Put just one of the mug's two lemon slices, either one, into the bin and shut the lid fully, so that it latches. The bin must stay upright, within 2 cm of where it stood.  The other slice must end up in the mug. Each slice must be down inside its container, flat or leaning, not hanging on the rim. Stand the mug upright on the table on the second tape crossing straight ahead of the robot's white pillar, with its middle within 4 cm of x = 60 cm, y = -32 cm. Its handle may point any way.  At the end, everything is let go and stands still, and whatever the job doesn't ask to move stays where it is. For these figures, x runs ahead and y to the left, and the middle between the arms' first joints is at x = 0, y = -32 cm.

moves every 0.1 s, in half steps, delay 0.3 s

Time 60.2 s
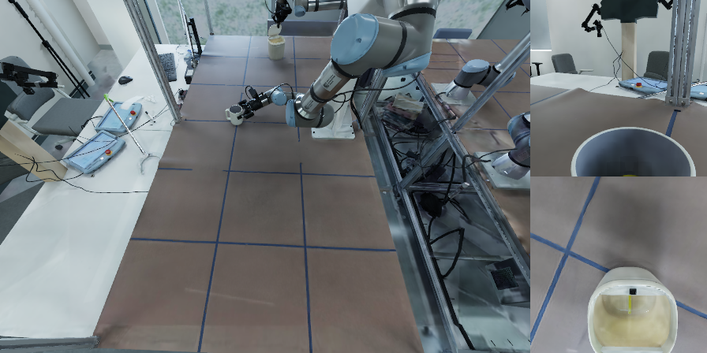C555 R524696727492598517409500459001 L448739528411526464462500593081

R498490500
R498490500 L500502502
R498490500 L500502500
R498490500 L500504500
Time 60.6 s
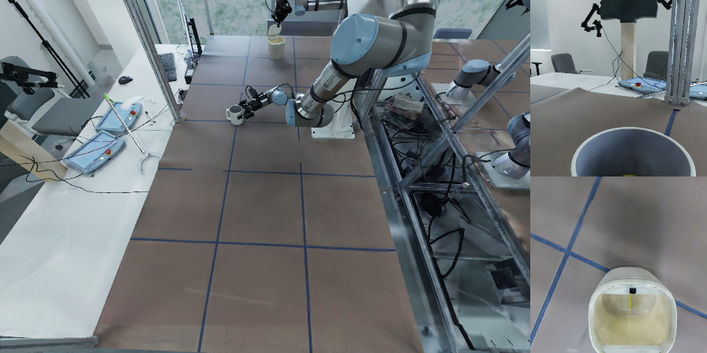C555 R524695728493598517409500459001 L449739529411526464462500593081

R498488500498500498498
R498490500
R500492500
R500494498
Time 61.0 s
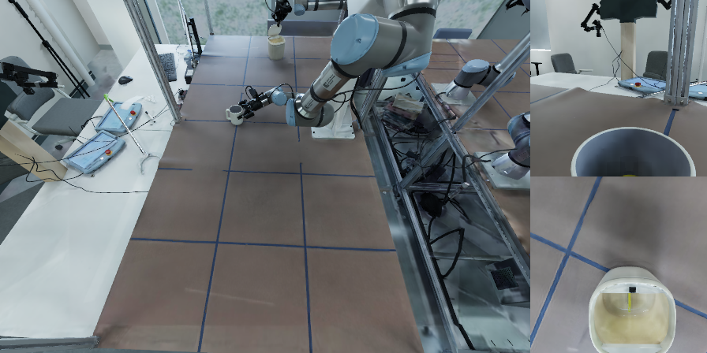C555 R524694728493598516409500459001 L449739529411526464463500593081

R500496498
hold
hold
hold
